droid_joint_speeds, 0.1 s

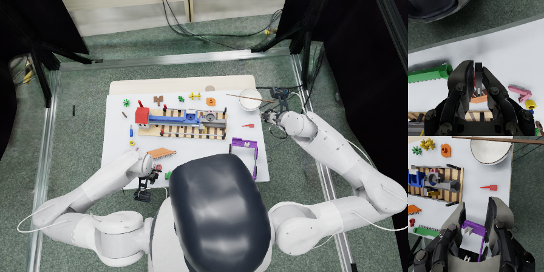R joints 36 -12 -43 -118 32 32 34, 458 -270 204, 55 30 -78, -1 -93 -36, 29. L joints 69 -29 -39 -126 -153 -38 84, 240 243 48, -8 -2 -100, 24 97 -4, 10. Camera 9 16 1235, 33 -2 -94, -5 -100 0

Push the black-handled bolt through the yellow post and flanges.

[0.00, 0.00, 0.00, 0.00, 0.00, 0.00, 0.00, 0.77, -0.65, -0.04, 0.63, 0.05, -0.08, 0.41, -0.07, 1.00]
